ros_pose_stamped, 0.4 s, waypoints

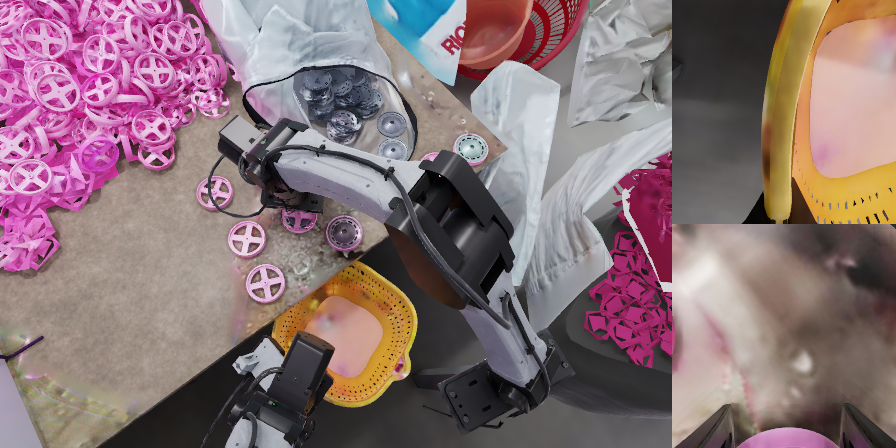R 425 -58 15, 19 -17 -97, -55 -84 4, 52. L 133 63 -50, 13 -19 -97, 42 -88 22, 4. Camera 118 17 706, 32 -15 -94, -42 -91 0
right_pose: {position: {x: 0.4252, y: -0.0576, z: 0.0154}, orientation: {x: 0.951, y: -0.281, z: 0.114, w: 0.055}}
right_gripper: {position: 0.0522}
left_pose: {position: {x: 0.1331, y: 0.0631, z: -0.0505}, orientation: {x: 0.969, y: 0.221, z: 0.042, w: 0.106}}
left_gripper: {position: 0.0036}

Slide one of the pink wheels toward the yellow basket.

right_pose: {position: {x: 0.3707, y: -0.0233, z: 0.0267}, orientation: {x: 0.989, y: -0.091, z: 0.116, w: 0.015}}
right_gripper: {position: 0.0513}
left_pose: {position: {x: 0.1331, y: 0.0631, z: -0.0504}, orientation: {x: 0.969, y: 0.221, z: 0.041, w: 0.106}}
left_gripper: {position: 0.0000}
